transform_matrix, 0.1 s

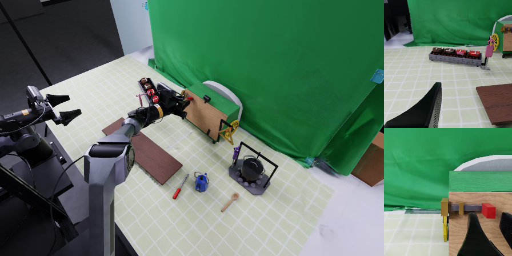R 539 47 140, 98 3 -21, 3 -100 0, 30. L 181 297 168, 98 1 -19, 1 -100 -3, 100. Camera 125 -444 698, 45 48 -75, 74 -68 0
right matrix: 0.213 0.027 0.977 0.539 0.010 -1.000 0.025 0.047 0.977 0.004 -0.213 0.140; gripper: 0.030
left matrix: 0.194 0.007 0.981 0.181 -0.028 -1.000 0.012 0.297 0.981 -0.030 -0.194 0.168; gripper: 0.100

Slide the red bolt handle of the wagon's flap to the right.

right matrix: 0.206 0.011 0.979 0.540 0.004 -1.000 0.011 0.044 0.979 0.001 -0.206 0.145
left matrix: 0.193 0.007 0.981 0.181 -0.027 -1.000 0.012 0.297 0.981 -0.029 -0.193 0.168
